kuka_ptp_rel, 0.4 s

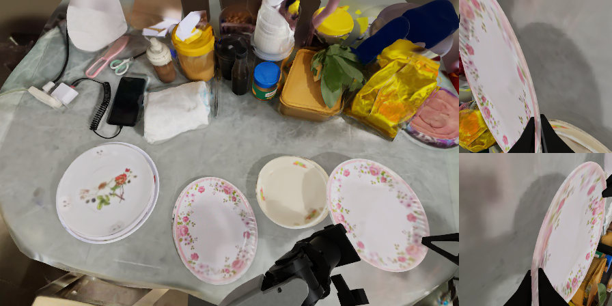R joints 24 -90 22 109 50 30 -9, 377 -351 84, 27 69 -67, 24 63 74, 6. L joints 1 15 -46 -112 -76 -14 55, 385 -165 80, 33 -66 -68, -31 60 -74, 5. Camera 376 74 640, 33 2 -94, 2 -100 -1

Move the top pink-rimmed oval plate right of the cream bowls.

R: PTP_REL {A1 0.14, A2 3.41, A3 -0.81, A4 -8.92, A5 6.29, A6 5.66, A7 -6.30}
R: GRIP(0.0)
L: PTP_REL {A1 2.49, A2 -5.30, A3 -3.87, A4 8.50, A5 -3.36, A6 2.14, A7 -3.45}
L: GRIP(0.0)
